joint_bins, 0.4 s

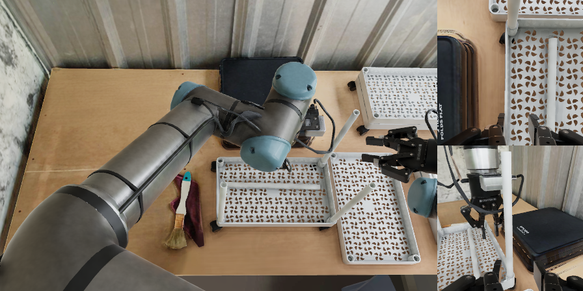R joints -105 -106 -131 -16 153 -249, 474 -326 157, 37 82 -44, 91 -42 -3, 44. L joints -118 -116 -93 -61 88 -115, 493 -116 84, -2 -3 -100, -100 5 2, 33. Camera 120 52 878, 46 -3 -89, -3 -100 2

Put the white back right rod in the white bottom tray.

130 123 132 117 136 112 128 129 127 130 129 125 127 97
